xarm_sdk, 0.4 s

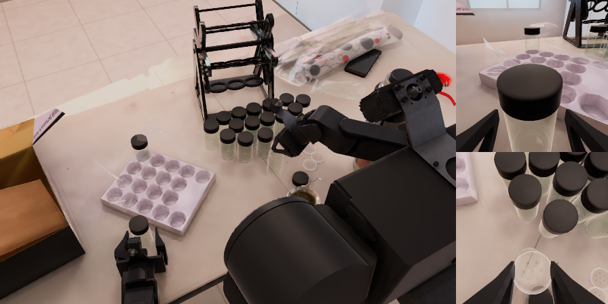R 431 -99 120, 52 24 -82, 42 -91 0, 36. L 395 309 48, 94 -34 -9, -34 -94 0, 65. Camera -118 344 897, 58 -30 -76, -47 -88 0
right.set_servo_cartesian([430.9, -98.5, 119.7, -179.9, -34.9, 25.0])
right.set_gripper_position(304)
left.set_servo_cartesian([395.1, 308.5, 47.5, -177.2, -84.7, -22.5])
left.set_gripper_position(555)

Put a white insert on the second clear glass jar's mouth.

right.set_servo_cartesian([430.6, -95.5, 112.5, -179.8, -35.3, 25.0])
right.set_gripper_position(222)
left.set_servo_cartesian([395.1, 308.3, 47.6, -177.5, -84.7, -22.3])
left.set_gripper_position(562)
